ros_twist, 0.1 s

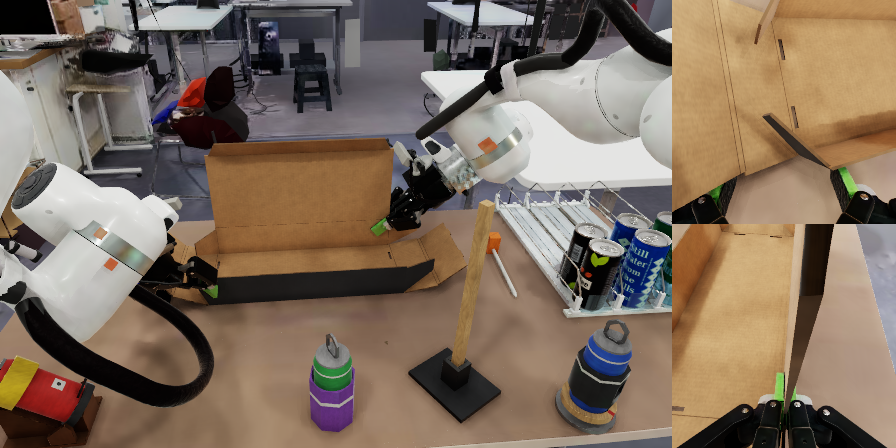R 685 -103 45, -3 78 -62, 100 7 3, 4. L 514 251 24, 40 -33 -85, -16 -94 29, 84. Camera -149 53 564, 85 -7 -52, -8 -100 0

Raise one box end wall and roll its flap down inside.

right_twist: {linear: {x: 0.002, y: 0.007, z: -0.001}, angular: {x: 0.00, y: 0.00, z: 0.00}}
right_gripper: {position: 0.000}
left_twist: {linear: {x: 0.015, y: -0.027, z: 0.025}, angular: {x: 0.56, y: -0.10, z: -0.16}}
left_gripper: {position: 0.084}
